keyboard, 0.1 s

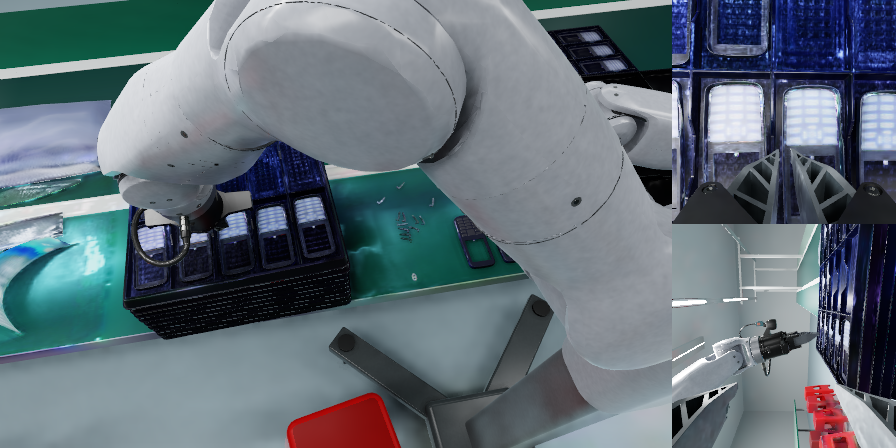R 166 488 481, -98 0 -19, 0 100 0, 65. L -192 573 368, -5 97 26, 98 0 21, 8. Camera 762, -1 83 56, 100 1 0

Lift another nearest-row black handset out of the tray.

L> a7 s1 x1
